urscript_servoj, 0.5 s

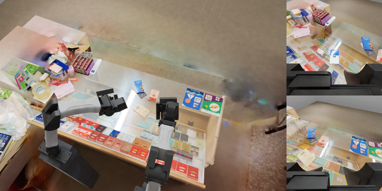R joints 10 102 66 -4 -10 -11, 458 -202 94, 72 30 -62, 41 -91 4, 74. L joints -42 110 89 -63 -43 -80, 334 115 104, 52 46 -72, 65 -76 -2, 73. Camera -100 -317 1223, 47 22 -86, 42 -91 0
servoj([0.1739, 1.7734, 1.1541, -0.0613, -0.1711, -0.1872]) # right
rq_move(0) # right
servoj([-0.7364, 1.9131, 1.5462, -1.1035, -0.7564, -1.3956]) # left
rq_move(4) # left

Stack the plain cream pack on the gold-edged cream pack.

servoj([0.2822, 1.9687, 1.4260, -0.2432, -0.3910, -0.4612]) # right
rq_move(6) # left
